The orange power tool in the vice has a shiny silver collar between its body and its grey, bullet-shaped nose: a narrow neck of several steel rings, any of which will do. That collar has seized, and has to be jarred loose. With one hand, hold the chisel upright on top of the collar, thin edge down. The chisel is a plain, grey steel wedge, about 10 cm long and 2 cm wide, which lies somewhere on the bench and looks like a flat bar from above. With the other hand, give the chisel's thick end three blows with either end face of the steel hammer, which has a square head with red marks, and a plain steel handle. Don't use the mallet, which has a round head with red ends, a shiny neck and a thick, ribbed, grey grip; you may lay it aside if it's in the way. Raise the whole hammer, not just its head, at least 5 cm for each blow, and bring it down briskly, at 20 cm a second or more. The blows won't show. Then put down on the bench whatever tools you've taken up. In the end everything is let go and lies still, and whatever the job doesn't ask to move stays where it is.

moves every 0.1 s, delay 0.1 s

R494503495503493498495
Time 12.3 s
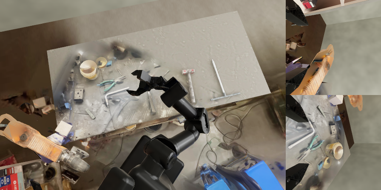C576 R478769333422559520525500597103e576763269 L341766191438526574577504564104e444796133

R488506490506487496495
R483513485509481494488
R480515482510477493489
R480517479510477491484
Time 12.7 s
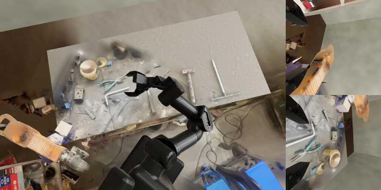C576 R473769330421560513508489599098e579759270 L341766191438526574577504564104e444796133

R480516480511477491489
R479516480511476492486
R479516481510476492490
R479516481510476492487
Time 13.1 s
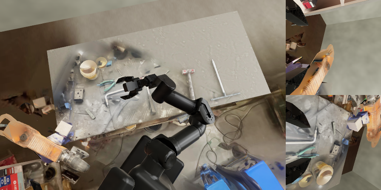C576 R464774322427568497472473592081e579750277 L341766191438526574577504564104e444796133

R479515482511476492491
R480515482511476492489
R480514482512476492493
R479513482512476492491
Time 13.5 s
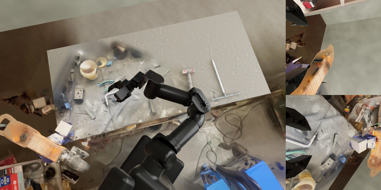C576 R454781314439578484436464567067e572737289 L341766191438526574577504564104e444796133

R479512483512476492493
R479513484512476492492
R480513484512476492494
R481515483512476492494
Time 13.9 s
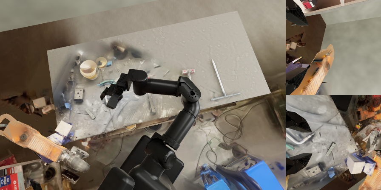C576 R445785306454586480414462533058e558720300 L341766191438526574577504564104e444796133

R480515483512476492500
R480515483512476491500
R479513483512476492500
R479513483511476493500
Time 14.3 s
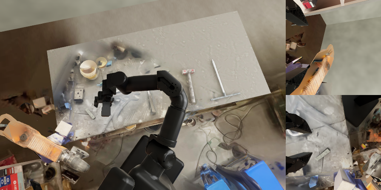C576 R437790299471594483405470495053e536705305 L341766191438526574577504564104e444796133

R479513483511476492500
R478513483512476492500
R477512482512475493500
R479512483511477493500
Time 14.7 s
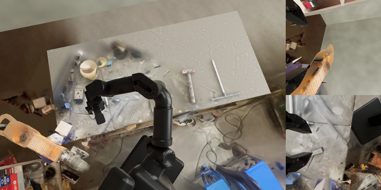C576 R428795292486599492411483457053e513698304 L341766191438526574577504564104e444796133

R480511484511479493500
R484509487508483495500
R487507489506487496500
R494504496503494498500
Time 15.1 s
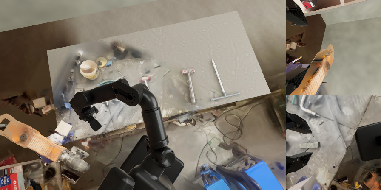C576 R421798287494600502425497434053e497697299 L341766191438526574577504564104e444796133

R498501498
hold
hold
hold
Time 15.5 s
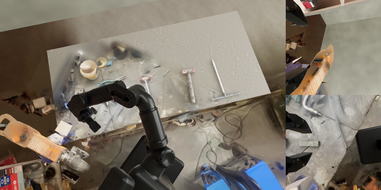C576 R420799286496600504428500431053e493697297 L341766191438526574577504564104e444796133

R498516501
R495530502500499500500
R497537500
R499536500
R500529500
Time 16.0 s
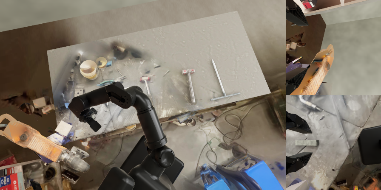C576 R418810286495600504429499430053e489702297 L341766191438526574577504564104e444796133

R501523500
R500515500500500500485
R501511499500500499485
R500506500500500500460
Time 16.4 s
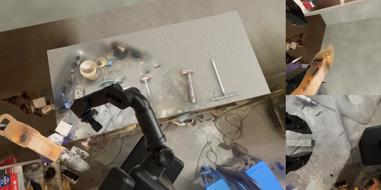C576 R418818286495600504429500430046e487707297 L341766191438526574577504564104e444796133

R500504500500500500460
R501502500500500500469
R501501500500500500482
R501501500500500500482
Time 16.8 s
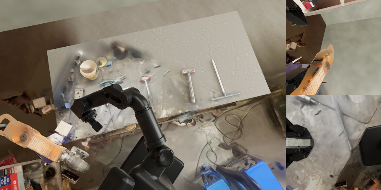C576 R417819286495600504429499430019e486707297 L341766191438526574577504564104e444796133

R501501500500500499482
hold
hold
R501501499
R501501499
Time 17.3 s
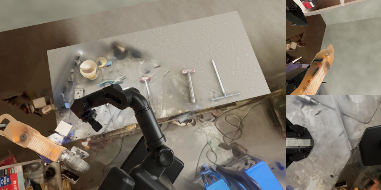C576 R417819287495600504429500430019e486707297 L341766191438526574577504564104e444796133

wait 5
R501484499
R501468499
R494447494493504503490
R490437487486508504490
R488442485482512504490 Le499498488
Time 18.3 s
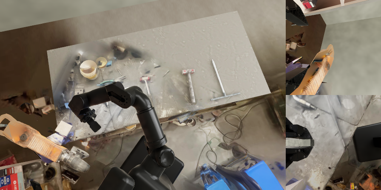C576 R419806282497600495426495433019e490703298 L341766191438526574577504564104e444796133

R487451482479514504490 Le499498486
R490460481478513503490 L510495505498507502490
R490464480478513503490 L521488515498515503490
R491466479477514503490 L529483521497521505477
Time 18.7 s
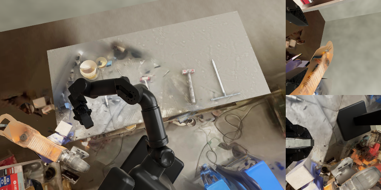C576 R415787273491593465415474453019e497702301 L345764194444526579582505557100e443795128

R491466479477514503490 L534480526496525506482
R492466479477513503490 L536481528497526506475e473486478
R492466477477513503490 L537481530498527507483e473486483
R492466478477513502490 L539485530499527507479
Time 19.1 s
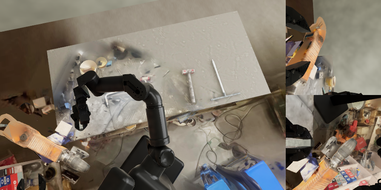C576 R412773263478576438410460483019e504705304 L360756206474525593596514523074e435791121

R492466477477513502490 L541487532500527507486
R491466477477513503490 L543492534502526506485
R493465477477513503490 L545495536505526506491
R493467478479512502490 L546500536507525506494
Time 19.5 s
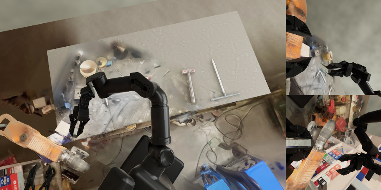C576 R409761254465553423410458512019e511708306 L376752218506523597597523489056e428788119

R494469479480511502490 L546505535509523505500
R495475483484509502490 L537506529508518503500
R497481488488506502490 L529505523506514502500
R498488494494503502490 L514502512503507501500
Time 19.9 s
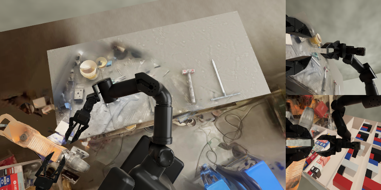C576 R406750246450529418415464538019e518711308 L394753231535514592586534462051e427790126

R500494498 L504501504
R499495501
R499496501
R499496501
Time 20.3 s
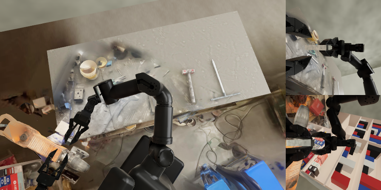C576 R406748244448524418416465542019e519712308 L398753234541512590583535458051e427790128

R499496501
R499496501
R499496501
R499497501
R499498501
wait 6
L505502512
L511503524500500501500
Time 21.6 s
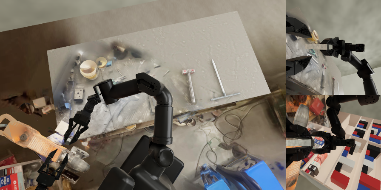C576 R405747245448524418417465543019e519712308 L398753235540512591584535458051e427790129

L515503528
L514502526
L511502521
L509502516
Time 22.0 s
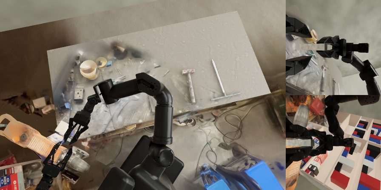C576 R405747245448524418417464543019e519712308 L402755244540513591583536458051e427791133

L506501511500501500487
L504501508500501500487e494497499
L502500505500500500460e494497496
L501502502499500500460
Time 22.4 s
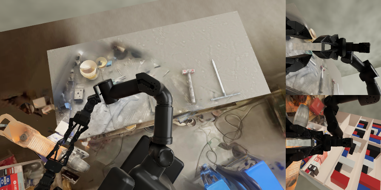C576 R405747245448524418417464543019e519712308 L404755250541512590583536458036e426791135

L500501501500500500470
L501500500500500500482
L501500500500500500482
L501500500500500500481
R501500500500500499527
R501499500500500499527
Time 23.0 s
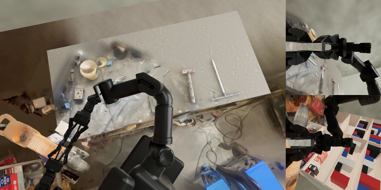C576 R405747245448524418417464543020e519712308 L404755250541512591583536458019e426791134

R501500501500500500523
R502501502500500500509
R510499514
R518497525499501499500
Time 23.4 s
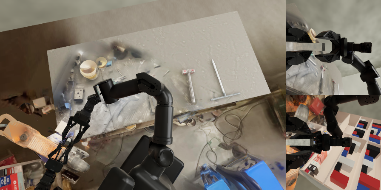C576 R406746246448524418417464542044e522712308 L405755250541512591583536458019e426791134

R529498537497509498500
R539502542496513496500 Le496497496
R546505543494516494500 L494499488e496497489
R548506540493518494500 L488499475499500499490
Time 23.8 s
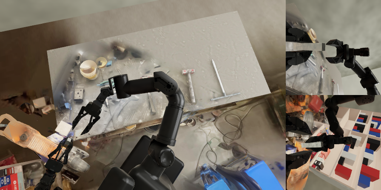C576 R419746261439523424421470554044e541717306 L405755249541512590583536457019e425790133

R550507538492520494500 L482504463493499493490
R549507538492520495500 L480510456489498487490
R549507537493520495506 L480512458488497486490
R549507538493521494506 L482514462488497486490
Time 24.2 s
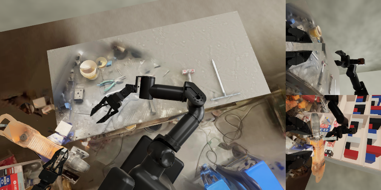C576 R439750277422523442438484577045e571729291 L399757235543516589587519455019e424788125

R549507538493521495506 L486511470491498490490
R550509538492521494500 L488509476493499492490
R551512536492521493500 L493506487496499495490
R552513535493520492500 L496502496
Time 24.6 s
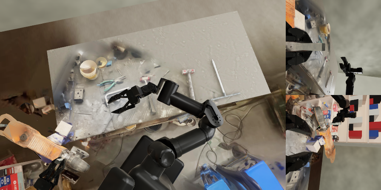C576 R459753293410525465463498593051e588739268 L394761224544520588589501455019e423786118

R552514534492520491500
R553515533492521490500
R554516532492521490500
R554517531492520489500
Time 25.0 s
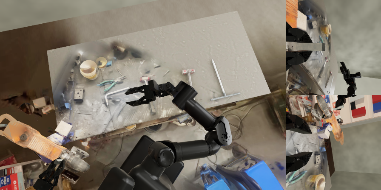C576 R480758307407534489492512599051e596739250 L394762223543521588590500456019e423786118

R555518531491520488500
R555518530491521488500
R556519529491521488500
R556520527491520488500
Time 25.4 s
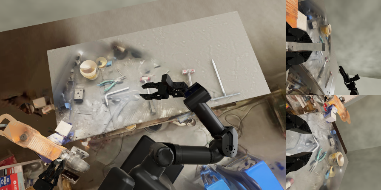C576 R502766320413549510524523594051e598734240 L394762223543521588590500456019e423786118

R556521526491520487500
R557521524491519486500
R557521523490519486500
R556522523490519486500
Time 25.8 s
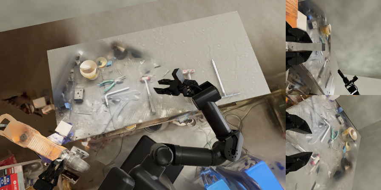C576 R526774331430566526555527579051e599727239 L394762223543521588590500456019e423786118

R556522522490519486500
R556522521489519486500
R556522520489519486500
R555523520489519486500
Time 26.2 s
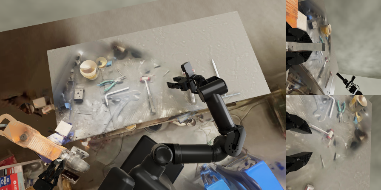C576 R549783340454583532579523556051e598722246 L394762223543521588590500456019e423786118

R555523519489518486500
R555523519489518486500e489481535
R553522518489518486500e486478536
R553523515489517486500
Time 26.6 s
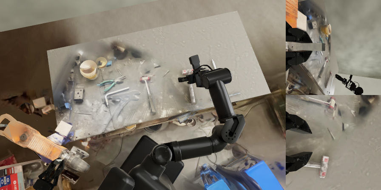C576 R571792349479594528595512529051e595717258 L394762223543521588590500456019e423786118

R541518511491513489500
R531514508493510492500
R516508503496505496500e492491513
R506504499e497492503
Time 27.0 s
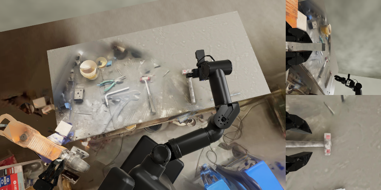C576 R586798355496598520599501512051e589714270 L394762223543521588590500456019e423786118

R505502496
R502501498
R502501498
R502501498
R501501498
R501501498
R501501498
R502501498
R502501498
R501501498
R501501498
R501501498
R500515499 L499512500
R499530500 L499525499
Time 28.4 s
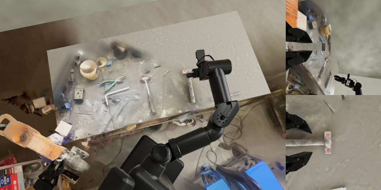C576 R587799354497598519599500511051e589713271 L394762223543521588590500456019e423786118

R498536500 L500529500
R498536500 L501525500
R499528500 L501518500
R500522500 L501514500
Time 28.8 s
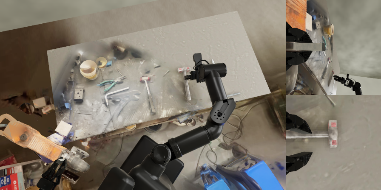C576 R586813355498598519599500511051e588717273 L393771223543520588590501456019e428787117

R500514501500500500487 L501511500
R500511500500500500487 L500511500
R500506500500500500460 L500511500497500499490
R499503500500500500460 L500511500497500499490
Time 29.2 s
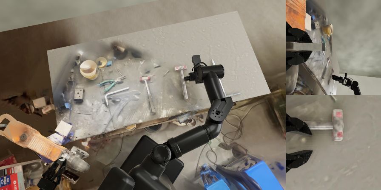C576 R586818355498598519599500511037e588719274 L393771223543519588589503455019e429788117

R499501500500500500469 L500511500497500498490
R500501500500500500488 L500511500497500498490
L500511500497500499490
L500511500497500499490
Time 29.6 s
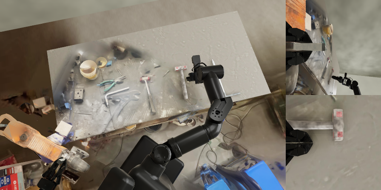C576 R586818355498598519599500511000e588719274 L393771223543519588589503455019e429788117

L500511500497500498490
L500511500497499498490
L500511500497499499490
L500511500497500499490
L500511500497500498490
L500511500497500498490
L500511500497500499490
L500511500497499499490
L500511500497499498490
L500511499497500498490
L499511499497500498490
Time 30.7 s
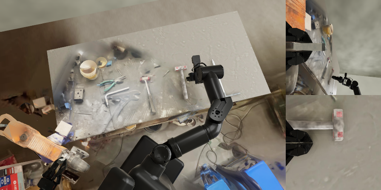C576 R586819355498598519599500511000e588719274 L393771223543519588589503455019e429788117

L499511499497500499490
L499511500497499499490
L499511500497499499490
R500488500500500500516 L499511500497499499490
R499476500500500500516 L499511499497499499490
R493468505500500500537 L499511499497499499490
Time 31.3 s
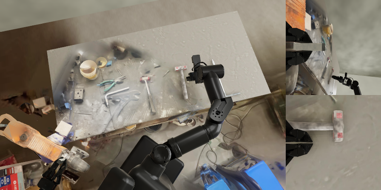C576 R586816355498598519599500511007e588718274 L393771223544519588589503455019e429788117

R486467508500500500528 L499511499497500498490
R478479512501499500529 L499511500497500498490
R474492514501499500517 L499511500497499499490
R476507511500499500515 L499511500497499499490
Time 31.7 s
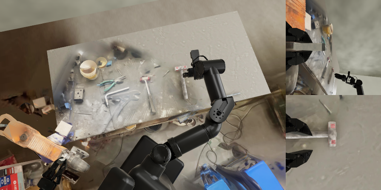C576 R581806358498598519599500511040e587716275 L394771223544519588589503455019e429788117

R480516510500500500509 L499511500497499499490
R491522504499500500506 L499511499497499499490
R496522501 L499511499497499499490
R501518499 L499511499497500498490
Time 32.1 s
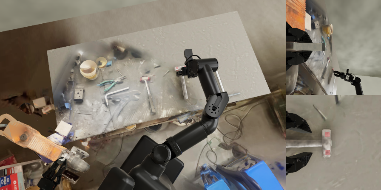C576 R573811362497598519599501512054e583718280 L394771223544519588589503455019e429788117

R500515498 L499511499497500498490
R500510499500500499483 L499511500497499499490
R500508498500500500483 L499511500497499499490
R499505499500500500460 L499511500497499499490
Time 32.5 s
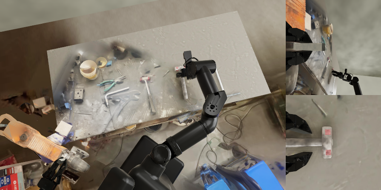C576 R573817362498598519599500512052e583719281 L394771223544519588589503455019e429788117

R500503499500500500460 L499511499497499499490
R499501500500500500468 L499511499497499499490
R499500500500500500478 L499511500497500499490
R499500500500500500477 L499511500497500498490
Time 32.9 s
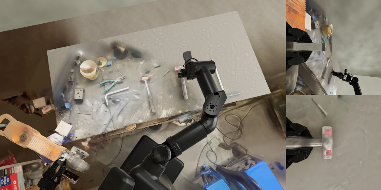C576 R573819362498598519599500512024e583720281 L394771223544519588589503455019e429788117

R499500500500500500477 L499511499497499498490
L499511499497499499490
L499511499497499499490
L499511500497499499490
L499511500497499499490
L499511499497499499490
L499511499497499498490
L499511499497500498490
L499511499497500499490
L499511500497499499490
